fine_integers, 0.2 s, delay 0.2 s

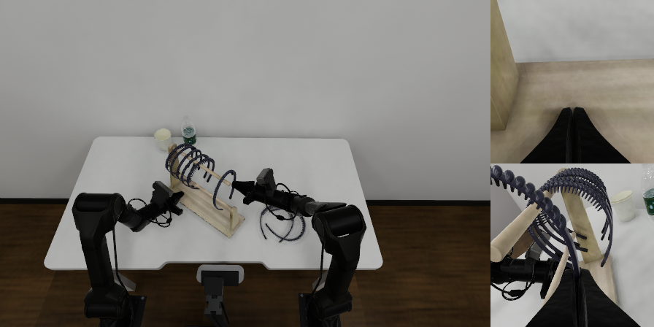R 363 -39 179, 41 90 -14, 77 -43 -48, 3. L 413 184 21, 71 -54 -45, -61 -79 0, 0. Camera -104 -50 982, 57 -2 -82, -1 -100 2
36284,-3860,17914,-17515,-5803,-10848,250,41256,18411,2114,22975,-7819,14122,0

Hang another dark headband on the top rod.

40870,175,14776,-16600,-6521,-10469,0,40676,18807,1129,23302,-7722,13711,0
